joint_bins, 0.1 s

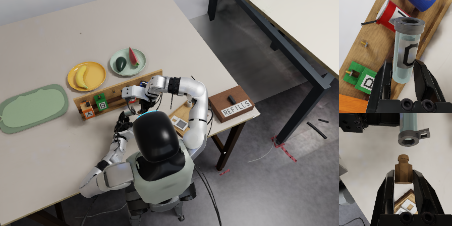R joints -97 -46 74 2 82 72 24, 292 -34 136, 11 33 -94, 93 -37 -2, 20. L joints -16 43 -50 -23 17 27 17, 330 40 89, 90 -42 -7, -27 -43 -86, 24. Camera -331 101 1104, 49 -21 -84, -38 -93 1

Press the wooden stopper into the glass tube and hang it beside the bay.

128 127 128 127 128 128 127 0 128 128 128 128 128 128 128 0
